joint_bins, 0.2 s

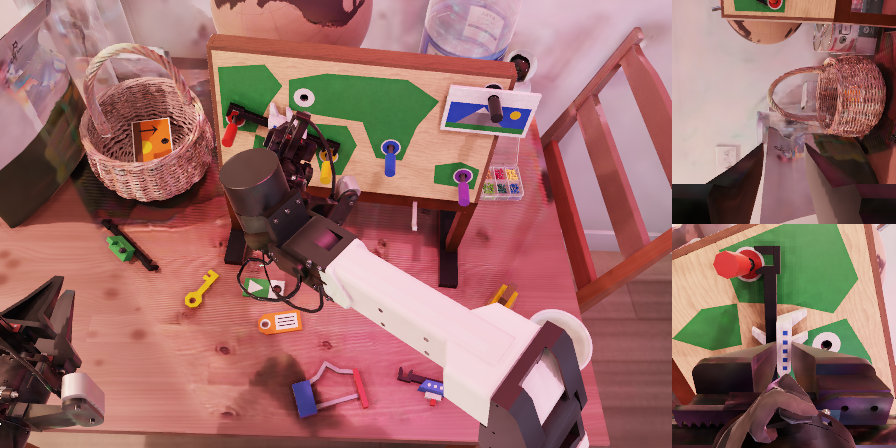R joints 48 122 108 -5 50 125, 486 47 278, 97 -5 -23, 20 -36 91, 12. L joints 4 22 23 -4 12 87, 262 288 266, 99 -13 -8, -9 -4 -100, 29. Camera 0 4 849, 52 -3 -85, -1 -100 3

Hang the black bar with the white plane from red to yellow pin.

127 130 130 128 127 127 0 128 128 128 128 128 128 88
